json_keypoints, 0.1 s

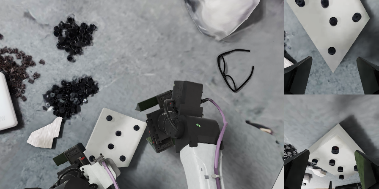R 358 -80 77, 14 2 -99, -75 -65 -12, 87. L 205 35 75, 58 -45 -68, -61 -79 0, 86. Camera 285 110 749, 21 -22 -95, 29 -92 28
{"right": {"points": [341.1, -82.3, 195.6, 397.9, -45.6, 82.9, 317.6, -115.2, 70.6]}, "left": {"points": [135.0, 89.2, 156.1, 172.5, -6.7, 74.6, 237.4, 77.5, 74.8]}}

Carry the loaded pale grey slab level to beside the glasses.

{"right": {"points": [340.9, -82.3, 194.6, 396.3, -45.5, 81.3, 315.9, -115.2, 70.0]}, "left": {"points": [134.6, 89.3, 156.2, 172.0, -6.9, 74.8, 237.3, 77.8, 75.0]}}
